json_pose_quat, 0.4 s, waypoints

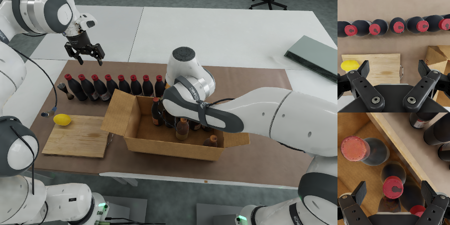R 448 30 196, 12 13 -98, 76 -65 0, 88. L 556 399 333, -1 1 -100, -2 -100 -1, 87. Camera -7 -3 871, 52 5 -85, 7 -100 -1
{"right": {"position": [0.448, 0.030, 0.196], "rotation": [0.038, -0.906, -0.414, -0.081], "gripper": 0.088}, "left": {"position": [0.556, 0.399, 0.333], "rotation": [0.003, -1.000, 0.009, 0.003], "gripper": 0.087}}

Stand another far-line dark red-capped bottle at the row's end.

{"right": {"position": [0.448, 0.030, 0.199], "rotation": [0.038, -0.906, -0.414, -0.082]}, "left": {"position": [0.557, 0.399, 0.333], "rotation": [0.002, -1.000, 0.010, 0.003], "gripper": 0.088}}
